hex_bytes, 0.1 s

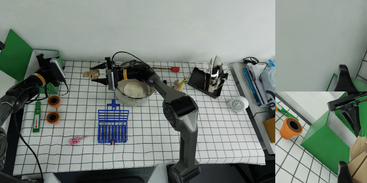R -89 671 422, -97 25 1, -17 -70 69, 46. L -243 671 464, 28 39 88, 38 79 -48, 44. Camera 864, 14 88 46, 99 -16 0

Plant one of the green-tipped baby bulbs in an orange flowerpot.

800800800800800800FF48988477B27AF8CA8128BE
